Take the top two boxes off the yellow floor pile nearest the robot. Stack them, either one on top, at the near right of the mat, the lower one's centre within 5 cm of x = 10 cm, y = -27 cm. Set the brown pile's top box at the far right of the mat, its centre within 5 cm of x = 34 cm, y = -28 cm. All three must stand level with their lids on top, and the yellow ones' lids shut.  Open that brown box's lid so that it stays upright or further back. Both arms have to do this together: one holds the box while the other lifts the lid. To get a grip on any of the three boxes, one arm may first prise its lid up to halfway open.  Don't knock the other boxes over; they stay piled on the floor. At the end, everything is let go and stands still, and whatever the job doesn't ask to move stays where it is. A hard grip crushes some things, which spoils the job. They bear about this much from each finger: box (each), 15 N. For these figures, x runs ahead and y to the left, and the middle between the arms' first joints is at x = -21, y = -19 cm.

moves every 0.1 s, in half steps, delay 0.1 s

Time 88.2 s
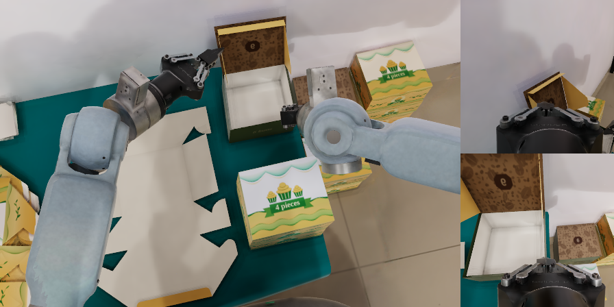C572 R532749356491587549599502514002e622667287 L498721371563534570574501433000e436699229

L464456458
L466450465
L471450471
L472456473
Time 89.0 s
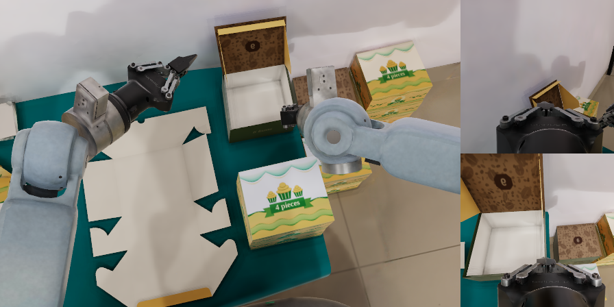C572 R532749356491587549599502514002e622667287 L488708361563533570574501433000e427697220

hold
hold
hold
R500500500501500498518
R500500500501500498518
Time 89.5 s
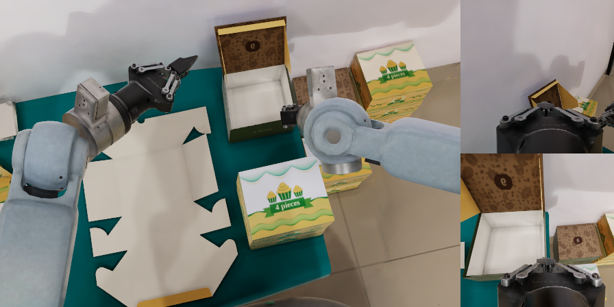C572 R532749356492587549599502514004e622667287 L488708361563534570574501433000e427697220

R496500499500500500514
hold
hold
hold
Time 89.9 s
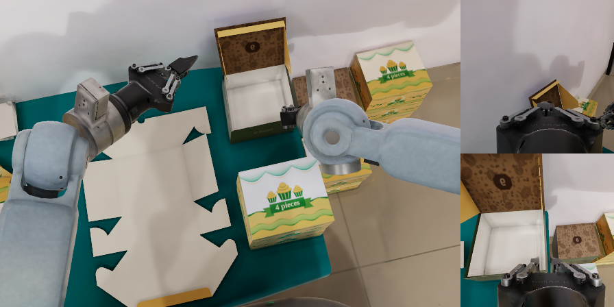C572 R532750356492587549599501514019e622667287 L488708361563534570574501433000e427697220

hold
R502486494
R503474490
R505454483
R510442480
R520438481
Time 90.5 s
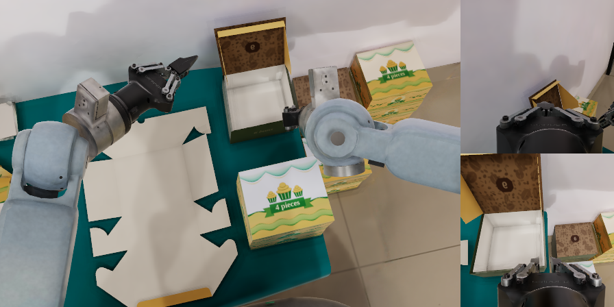C572 R533744353492587548599501514019e625665287 L488708361563534570574501433000e427697220

R532442484
R543450487
R545456488
R527472493
